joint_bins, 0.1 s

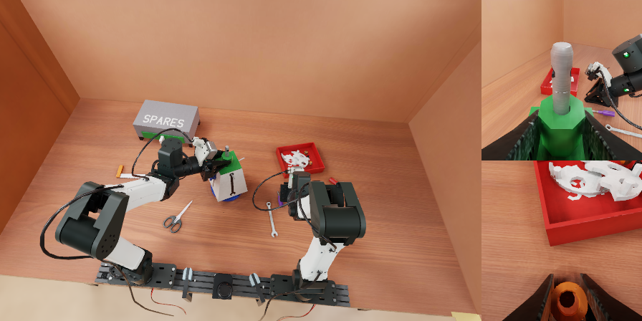R joints 5 103 27 32 0 0, 370 -220 14, 72 5 -69, 7 -100 1, 24. L joints -17 86 36 35 45 12, 345 27 207, 46 -87 -19, -88 -47 -2, 34. Camera -132 -47 920, 55 3 -83, 9 -100 2

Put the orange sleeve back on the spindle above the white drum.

130 110 138 99 124 121 37 128 128 128 128 128 128 73
